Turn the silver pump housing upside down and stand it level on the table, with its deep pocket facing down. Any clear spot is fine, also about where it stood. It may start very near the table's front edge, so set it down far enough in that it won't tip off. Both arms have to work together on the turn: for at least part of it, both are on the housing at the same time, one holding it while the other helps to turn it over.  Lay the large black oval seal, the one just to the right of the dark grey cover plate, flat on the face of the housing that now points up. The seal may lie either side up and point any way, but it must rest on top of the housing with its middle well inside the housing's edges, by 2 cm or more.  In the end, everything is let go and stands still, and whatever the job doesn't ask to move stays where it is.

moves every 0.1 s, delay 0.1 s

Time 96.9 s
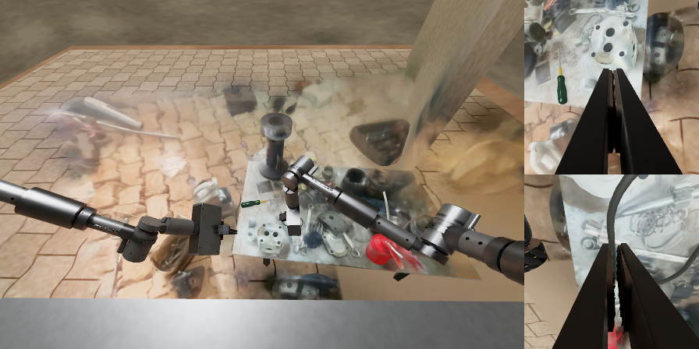C547 R531691354517598504504495600002e593611300 L475672340556577531501537407000e351572315 E500548

R487502497501496500500
R486504497500496500500
R486504498500497500500
R487503497500497500500
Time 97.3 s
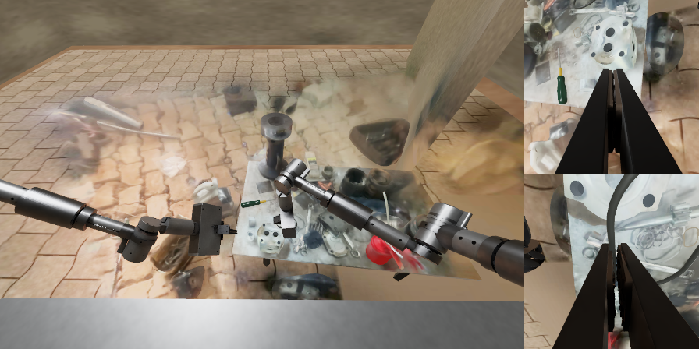C547 R525693353516598506498494600002e589611300 L475672340556577531501537407000e351572315 E500548

R486503497501496500500
R486503498501496500500
R490502498500497500500
R492504498500497500500
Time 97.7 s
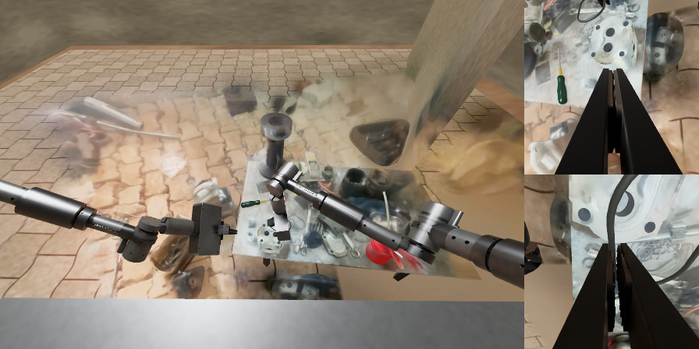C547 R520694352516598507493494600002e585610299 L475672340556577531501537407000e351572315 E500548

R492507498
R491507498500498500500e489501493
R492506498500497500500e489502493
R493506498
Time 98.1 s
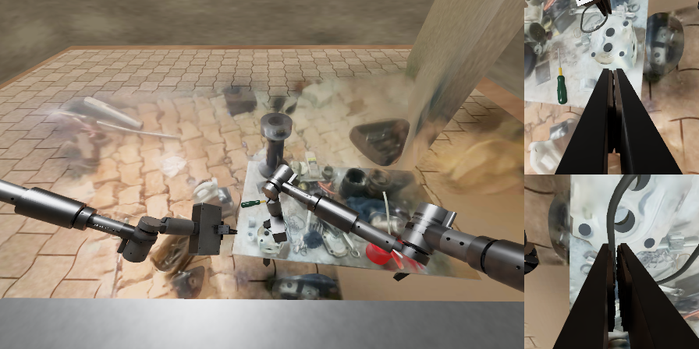C547 R517696352516598509489493599002e582610298 L475672340556577531501537407000e351572315 E500548

R494505499501498500500
R494504499
R495504499500498500500
R496503499
